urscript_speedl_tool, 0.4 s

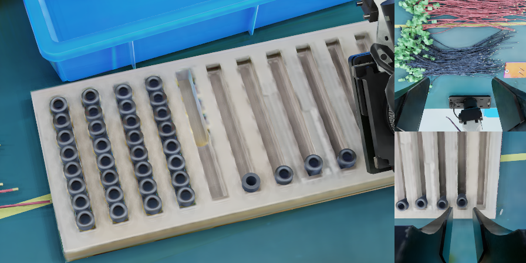R 177 760 419, -15 80 58, 97 0 24, 27. L -414 504 213, -15 87 48, 95 0 31, 87. Camera 821, 1 87 49, 100 -1 0

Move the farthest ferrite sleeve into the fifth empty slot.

speedl(in_tool([0.023, -0.042, -0.101, 0.00, 0.01, 0.00]), a=5) # right
rq_move(176) # right
speedl(in_tool([0.000, 0.000, 0.000, 0.00, 0.00, 0.00]), a=5) # left
rq_move(0) # left
